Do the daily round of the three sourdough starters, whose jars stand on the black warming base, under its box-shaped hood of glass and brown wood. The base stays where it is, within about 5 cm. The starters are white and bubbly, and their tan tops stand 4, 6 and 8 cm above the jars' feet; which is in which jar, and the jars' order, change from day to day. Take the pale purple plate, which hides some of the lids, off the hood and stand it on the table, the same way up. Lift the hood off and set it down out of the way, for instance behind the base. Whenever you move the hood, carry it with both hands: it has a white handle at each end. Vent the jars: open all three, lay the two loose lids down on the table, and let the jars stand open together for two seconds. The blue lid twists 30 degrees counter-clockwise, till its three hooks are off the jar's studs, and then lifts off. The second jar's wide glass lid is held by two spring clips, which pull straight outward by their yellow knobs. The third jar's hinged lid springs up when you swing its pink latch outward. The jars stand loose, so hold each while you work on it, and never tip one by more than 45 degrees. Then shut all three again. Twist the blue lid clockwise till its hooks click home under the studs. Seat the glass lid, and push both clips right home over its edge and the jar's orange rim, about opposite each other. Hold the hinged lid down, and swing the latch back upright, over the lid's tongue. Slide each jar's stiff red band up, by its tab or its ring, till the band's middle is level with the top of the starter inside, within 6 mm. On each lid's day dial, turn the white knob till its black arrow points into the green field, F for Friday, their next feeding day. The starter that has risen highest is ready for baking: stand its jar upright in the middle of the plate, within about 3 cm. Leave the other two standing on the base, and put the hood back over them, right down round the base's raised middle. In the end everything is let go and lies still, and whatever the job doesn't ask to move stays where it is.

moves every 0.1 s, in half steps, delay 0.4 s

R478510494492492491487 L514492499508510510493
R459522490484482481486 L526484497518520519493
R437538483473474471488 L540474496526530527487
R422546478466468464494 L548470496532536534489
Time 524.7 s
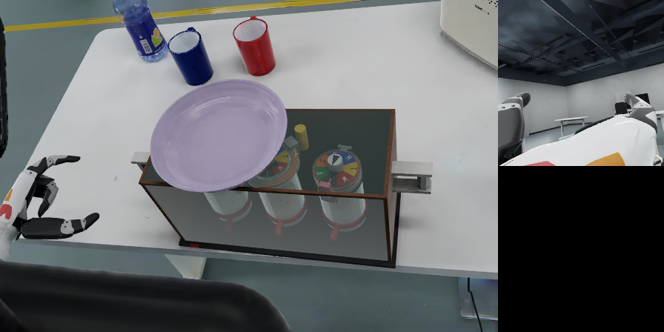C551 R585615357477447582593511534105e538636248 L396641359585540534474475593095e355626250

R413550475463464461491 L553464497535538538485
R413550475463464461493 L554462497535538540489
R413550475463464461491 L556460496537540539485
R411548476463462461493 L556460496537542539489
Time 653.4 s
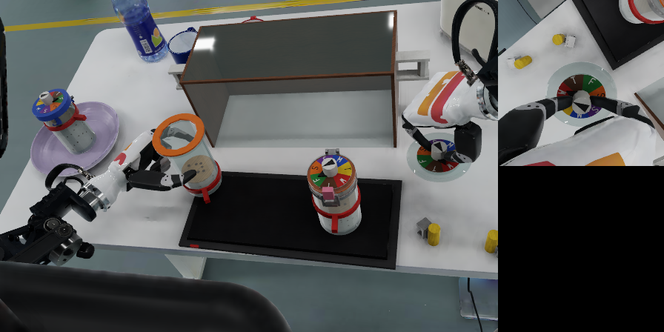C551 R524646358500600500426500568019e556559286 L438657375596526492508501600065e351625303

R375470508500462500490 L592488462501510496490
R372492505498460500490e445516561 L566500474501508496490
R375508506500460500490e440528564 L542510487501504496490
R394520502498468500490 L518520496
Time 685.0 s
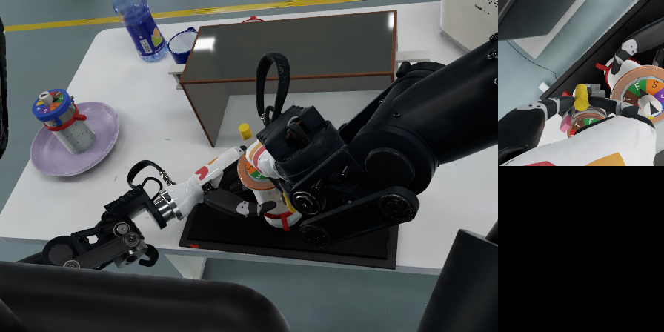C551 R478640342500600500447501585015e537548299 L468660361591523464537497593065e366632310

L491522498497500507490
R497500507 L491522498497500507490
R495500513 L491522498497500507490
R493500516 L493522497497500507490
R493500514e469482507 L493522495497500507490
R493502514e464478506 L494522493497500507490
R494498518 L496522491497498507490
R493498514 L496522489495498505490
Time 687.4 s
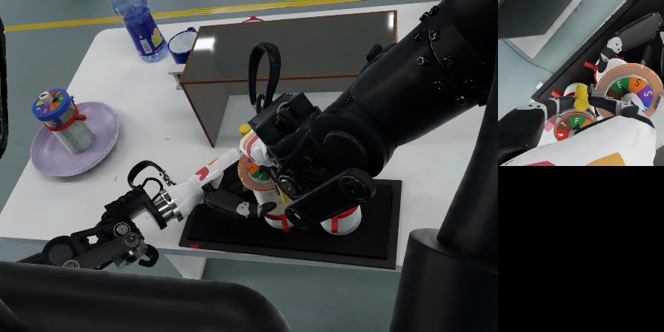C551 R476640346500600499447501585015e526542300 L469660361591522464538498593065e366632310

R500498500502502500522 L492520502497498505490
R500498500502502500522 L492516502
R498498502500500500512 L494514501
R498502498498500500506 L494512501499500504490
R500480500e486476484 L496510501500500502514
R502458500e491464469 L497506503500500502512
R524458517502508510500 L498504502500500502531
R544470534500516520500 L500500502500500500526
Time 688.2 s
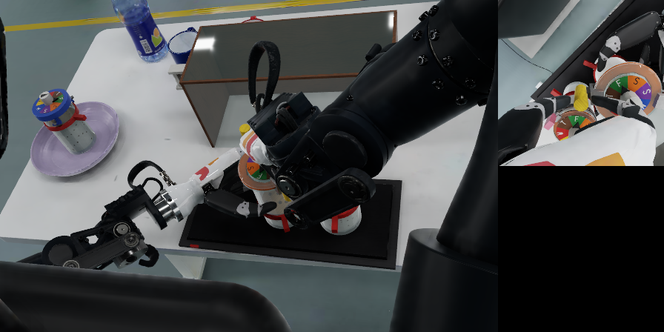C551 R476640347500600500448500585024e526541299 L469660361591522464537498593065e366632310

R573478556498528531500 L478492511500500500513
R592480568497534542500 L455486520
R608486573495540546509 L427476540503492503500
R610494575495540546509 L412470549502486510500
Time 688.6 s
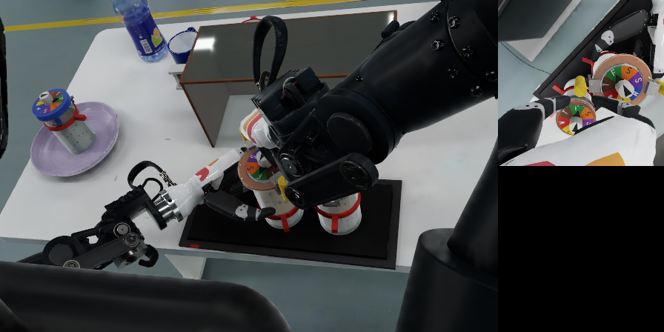C551 R480632350493600500452497588024e531539294 L468660361590523464538498593087e365631310

R610506575495540546515 L401464562501478516500
R609516573495540546513 L396458571503470522500
R607528571495538544513e538580506 L393456576505472522489
R605536572495538544510e528586517 L395456575504476520489e458458493
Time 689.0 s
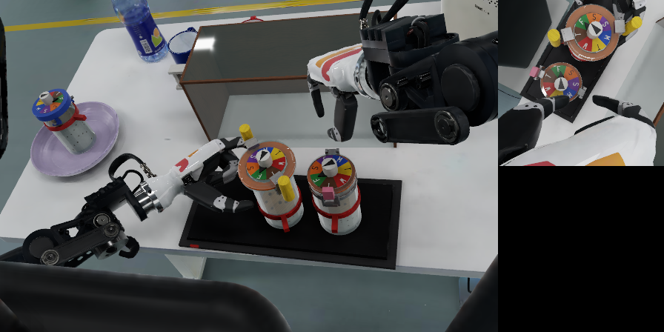C551 R499628365461592503478488597029e546547289 L456656367591525468533499594088e358626310

R600550569495538544508 L399464585504478518476e474464501
R596560566496534540506 L408472585501484516479
R581560554495528536505 L427480608503486514486
R569554547496526531500 L446482624504486511493
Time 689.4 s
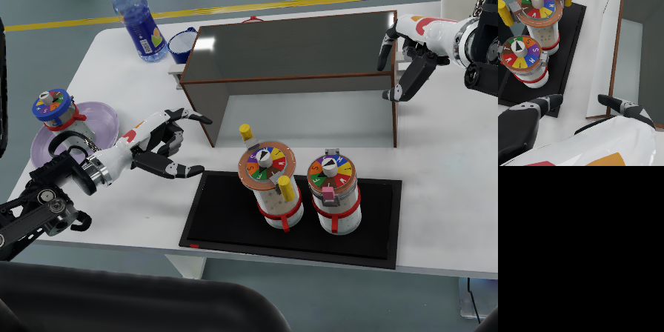C551 R521631381435574516510488599043e553562290 L435647383591539487514501599084e349618310

R548542535496518521500 L475490616504490507500
R531532522497512513500 L494492608505494503500
R513516512500506508500 L504494579504496501500
R502508502 L506490556
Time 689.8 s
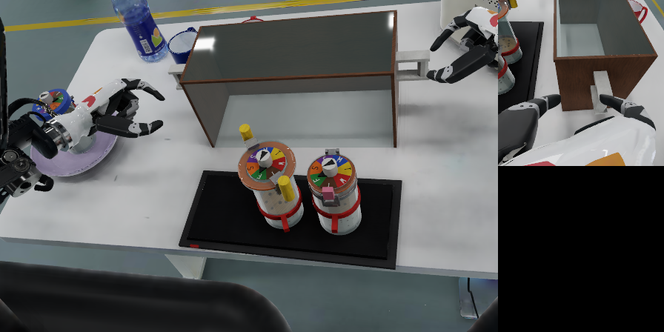C551 R539641393422555531535496594045e553579296 L419645403587548497503502600054e349613315

L506494527
L506494509
L504496499
hold
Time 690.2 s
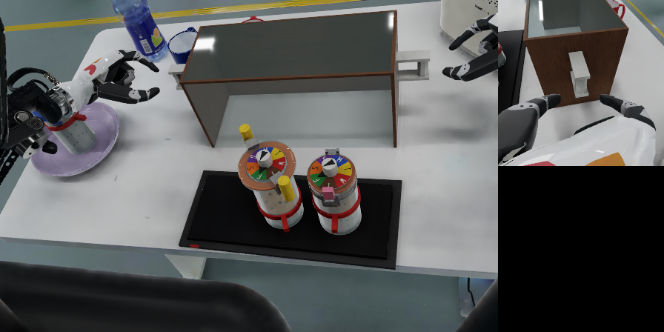C551 R543645396421550534539499592045e550588299 L417645420586551501499500600054e358612324

hold
hold
hold
R485510507 L515506501
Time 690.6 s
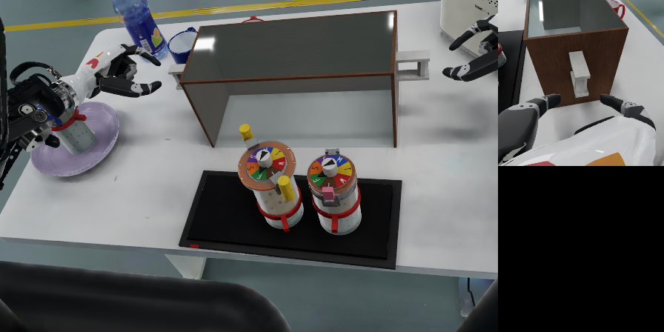C551 R543645396421550534539500592045e549588299 L418645421586550501499500600054e361612326

R470518512 L529516502
R460524515 L545524501
R459526517 L549524500
R464524514 L543520499
R471518510 L535516499
R487510507500502498460 L520506500500500500460
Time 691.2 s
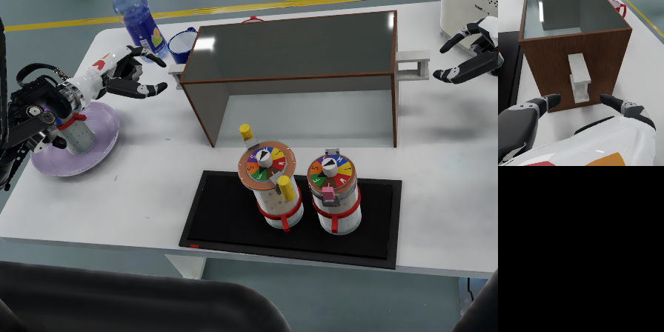C551 R538647398420550534539499592045e548590301 L422647421586551501499500600054e363613327

R497504503500500498460 L510500500500500500460
R500500500500500500478 L502498502500500500477
R500498500500500500491 L502498502500500500489
R500498500500500500491 L502498502500500500489
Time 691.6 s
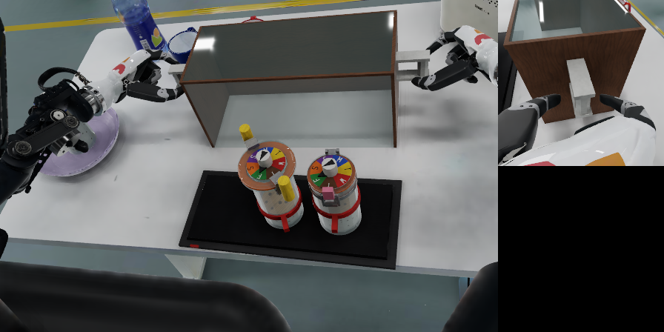C551 R532651400421550534540500592027e545592303 L428651421586550501499500600026e367615328

R500498502500500500491 L502500500500500500489
hold
hold
hold
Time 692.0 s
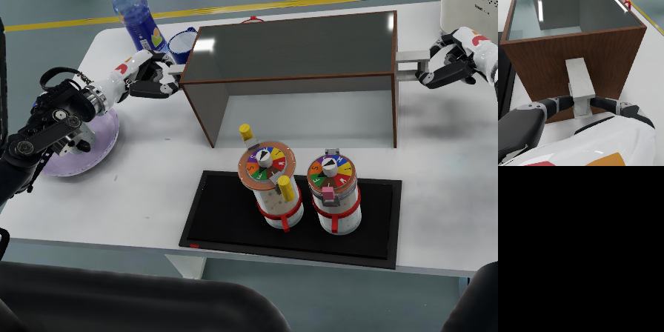C551 R532651400421550534540500592015e545592303 L428651421586551501499500600015e368615328

hold
R500472500 L502472500
R500446500 L502446500
R498406502 L500406502
R499386504 L498384502
R499372504 L498370502
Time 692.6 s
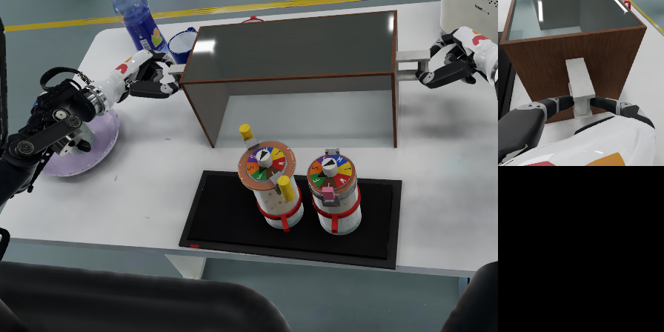C551 R532650400421551534540501592015e546589302 L429650421586551501498501600015e367613328

R498372502 L498368502
R498370498 L500368498
R494370493e519446463 L496368493
R487394458e535452435 L490392461
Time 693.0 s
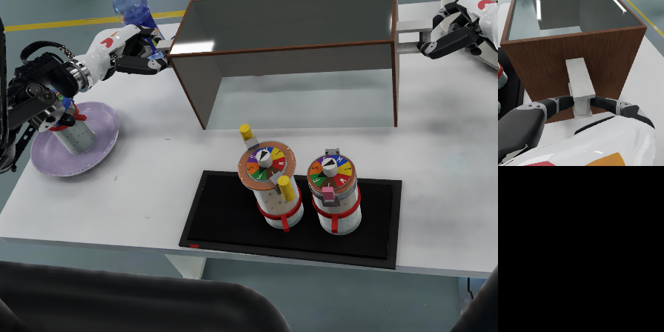C551 R532631400421551534540501592015e550576298 L429631421586551501498502600015e362608329

R482418426504502501491 L485416432504504499490e451484472
R478456398 L480460406e436494450
R474478385 L477490392
R472494377502502502490 L474506385500504502490
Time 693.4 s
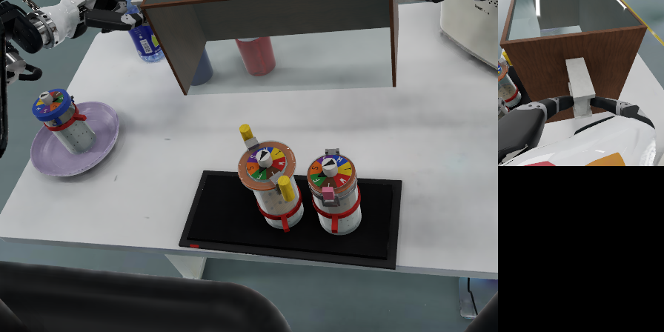C551 R532607396421551534540501592015e555564289 L428607418586551501498501600015e356600328

R470494378 L472506387
R473494381 L474510389498504502490
R473494383500502502490 L475510391e438420411
R476500405 L477518409499504504490e452410420
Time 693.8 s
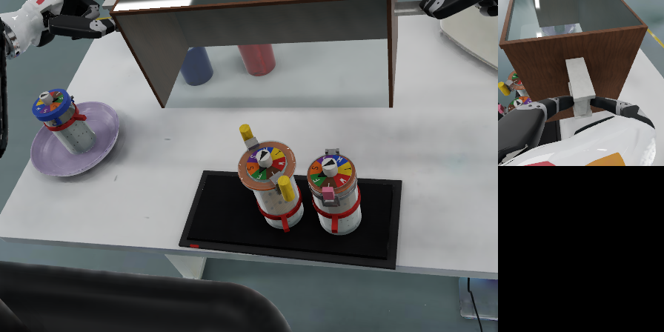C551 R527602374422551536542500591015e563559268 L425600397587550500500500600015e344596318

R478504427 L479522429500502508490
R487538460 L487554460
R495568485 L492582483
R497590495 L497594495
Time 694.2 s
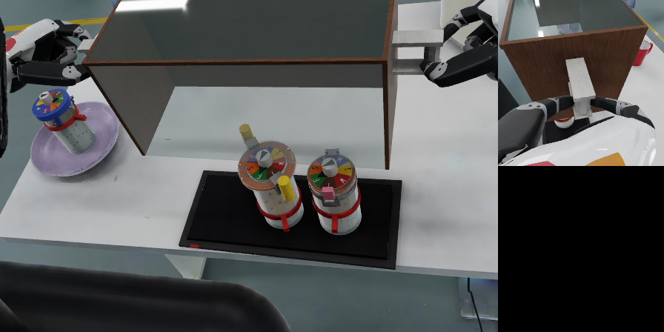C551 R523603351422551538544500590015e565562248 L421600376587549498503499600015e333589303

R500596498 L500594498
R500598498 L502594498
R502600498e510526555 L502592500
R502594500e509538553 L502586502
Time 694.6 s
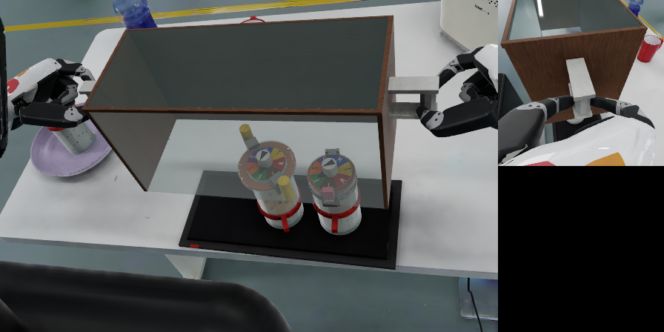C551 R521614346422550538543499590015e566564245 L419614371585552498503499600015e330586297

R502592498 L503580503
R500576502 L503564505
R500564502 L503554505
R500544502 L503536503e513536493
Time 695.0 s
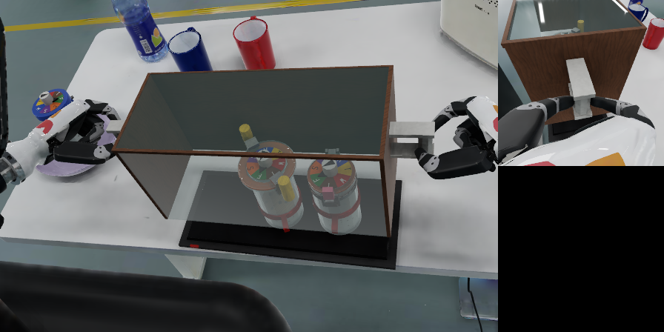C551 R521633346422550538543499590015e567567256 L419634371585552497503500600015e332597297

R500532498 L502524502e509528492
R500524498 L502520502
R500524498 L500520500
R498514498 L500510500
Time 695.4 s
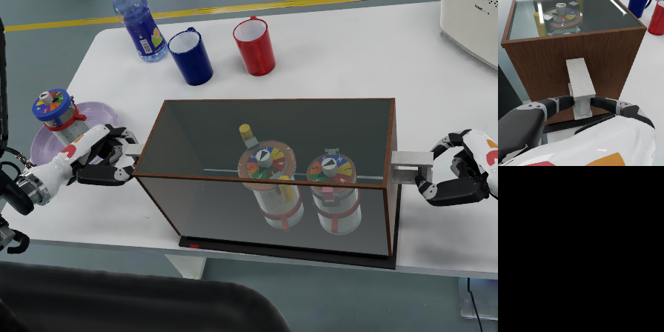C551 R521646346422550538543500590015e567573264 L419646371585552497503501600015e335605296

R498506498e503510493 L500504500
Re502508491
hold
hold
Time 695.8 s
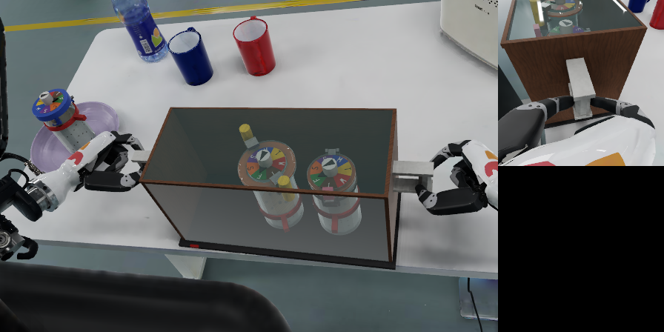C551 R522650346422550538544500590015e567575266 L419649372586551497503500600015e336609296

hold
R500502498500500500540 L500502500500502500540
R500502498500500500540 L500502498500502500540
R500500498500500500527 L500500500500500500525
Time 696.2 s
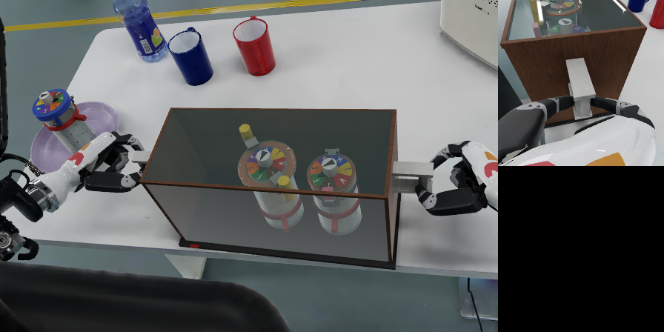C551 R522650347422550538544500590015e568576266 L419649372586551498503500600015e336609296

R500500500500500500509 L498500500500500500507
R502500502500500500505
hold
hold
hold
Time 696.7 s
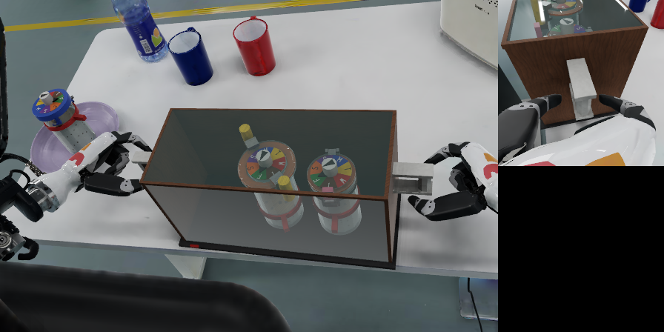C551 R521650346422550538543500590045e568576266 L419649372586551497504500600045e336609296

R513492493 L484492501
R526482486 L469484500
R537474484 L457478501
R543472481 L455478499
R536478484 L461484500
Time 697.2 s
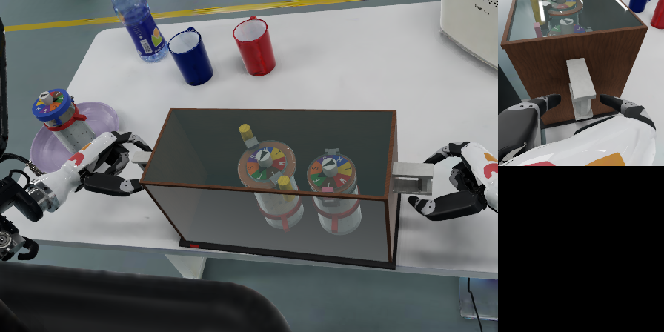C551 R522649346422550537543500590045e568575264 L418649372586550497504500600045e335607295

R529484490 L471488498
R513492495 L484494499
R506498499 L494500499
hold
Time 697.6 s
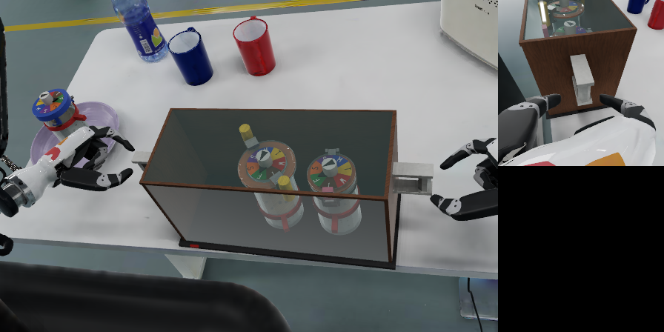C551 R529645342422550538543500590045e568572258 L410644372586550497504500600045e332602293

hold
hold
hold
hold
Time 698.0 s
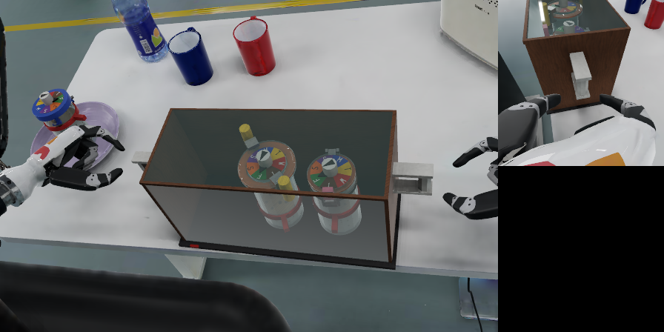C551 R531644342422550538544500590045e568570256 L408643372586551497504500600045e331599292

hold
hold
hold
hold
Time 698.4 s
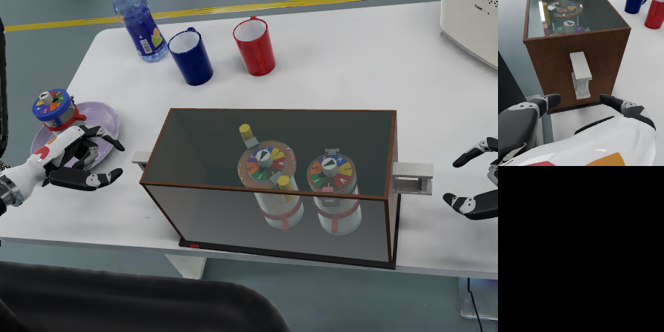C551 R531644342422550538543500590045e568570256 L408643372586551497504500600046e331599292

hold
hold
hold
hold
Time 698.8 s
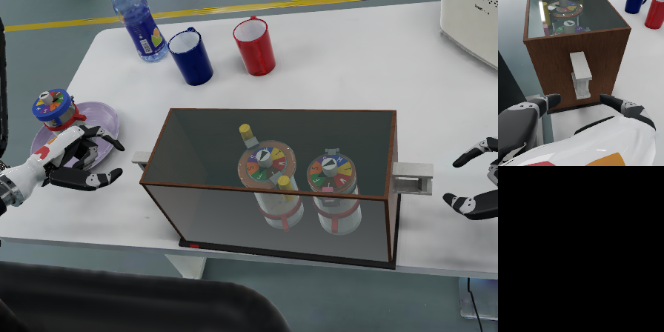C551 R531644342422550538543500590045e568570256 L408643372586551497504500600046e331599292

done
